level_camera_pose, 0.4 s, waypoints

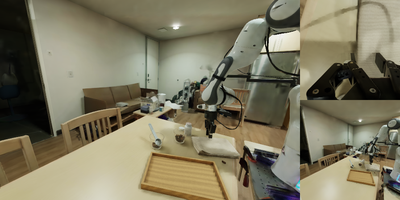R 401 407 711, -2 99 -12, -15 -13 -98, 43. Camera 437, 0 23 97, 100 -1 0
R600602428498599488485487402043

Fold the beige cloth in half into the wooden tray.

R600605428498599488486487402044
